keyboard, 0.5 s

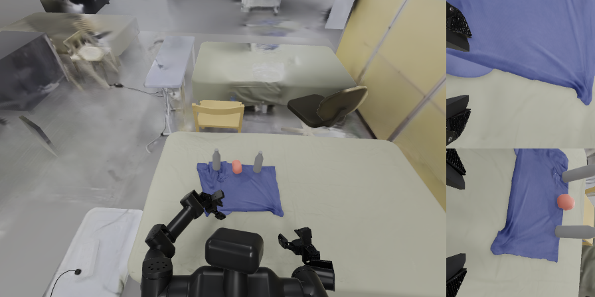R 380 1195 491, -23 57 79, 96 2 26, 82. L 30 1282 655, 59 80 14, 23 0 -97, 60. Camera 1339, 2 73 68, 100 -2 0

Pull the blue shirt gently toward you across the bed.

L> f24 w12 x1
